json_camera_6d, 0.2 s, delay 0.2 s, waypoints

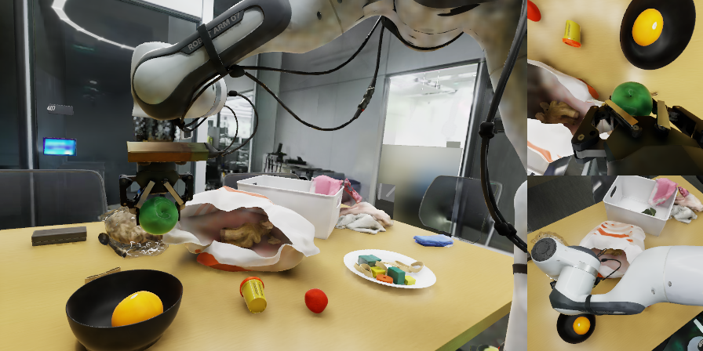R -224 95 600, -7 97 23, -89 5 -46, 76. Camera 338, 7 -99 -13
{"arm": {"position": [-0.224, 0.095, 0.600], "rotation": [0.460, 0.239, -0.855, -0.885, 0.046, -0.463], "gripper": 0.076}}

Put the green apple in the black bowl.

{"arm": {"position": [-0.234, 0.103, 0.541], "rotation": [0.668, 0.170, -0.725, -0.742, 0.073, -0.666], "gripper": 0.036}}
